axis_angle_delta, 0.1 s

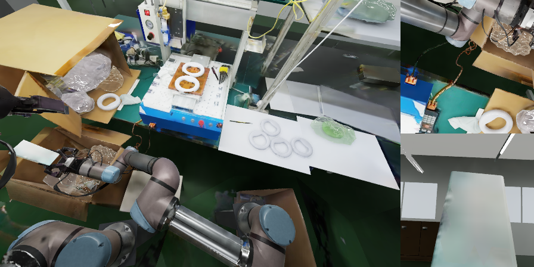R 384 627 89, 34 93 14, 94 -35 2, 60. L 368 358 424, 49 -2 -87, 1 100 -2, 88. Camera 73 -1 760, 48 -13 -87, -13 -99 8

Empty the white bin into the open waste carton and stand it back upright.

right position: -0.2 -0.3 0.2; rotation: 0.03 -0.99 -0.14 3.5; gripper: 2.1
